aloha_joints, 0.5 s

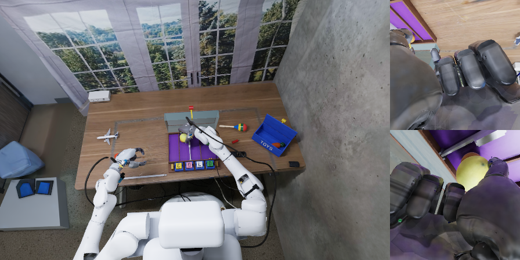R joints -28 -19 -39 -94 -60 4 51, 576 53 82, 0 1 -100, -92 -39 -1, 59, tips -51 -134 243, -48 -203 244, -15 -141 140, 8 -146 132, 23 -149 128. L joints 101 37 -31 -142 17 14 -28, 384 281 190, 15 -40 -90, 94 35 0, 40, tips -65 136 233, -64 183 233, -27 144 136, -6 144 133, 13 147 129. Camera -112 -8 1353, 51 0 -86, 0 -100 0
[1.771, 0.653, -0.542, -2.486, 0.289, 0.244, -0.497, 0.43, -0.065, 0.136, 0.233, -0.064, 0.183, 0.233, -0.027, 0.144, 0.136, -0.006, 0.144, 0.133, 0.013, 0.147, 0.129, -0.486, -0.330, -0.681, -1.648, -1.043, 0.062, 0.887, 0.62, -0.051, -0.134, 0.243, -0.048, -0.203, 0.244, -0.015, -0.141, 0.140, 0.008, -0.146, 0.132, 0.023, -0.149, 0.128]

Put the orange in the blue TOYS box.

[1.771, 0.653, -0.542, -2.486, 0.289, 0.244, -0.497, 0.46, -0.064, 0.137, 0.233, -0.064, 0.183, 0.232, -0.027, 0.144, 0.136, -0.006, 0.144, 0.133, 0.013, 0.147, 0.129, -0.484, -0.329, -0.686, -1.641, -1.046, 0.062, 0.887, 0.65, -0.051, -0.135, 0.243, -0.048, -0.203, 0.244, -0.015, -0.141, 0.140, 0.008, -0.146, 0.132, 0.023, -0.149, 0.128]
